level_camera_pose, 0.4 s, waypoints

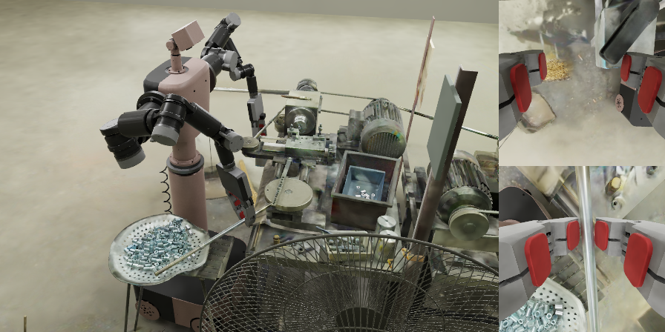R -9 1189 1360, 23 97 3, 56 -11 -82, 24. L 65 1338 2198, 15 98 -11, -31 -6 -95, 106. Camera 1318, 0 56 83, 100 0 0
R498797590523597503556489418024 L516834799515598489469494405106

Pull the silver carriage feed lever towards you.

R494797594522597504551492414026
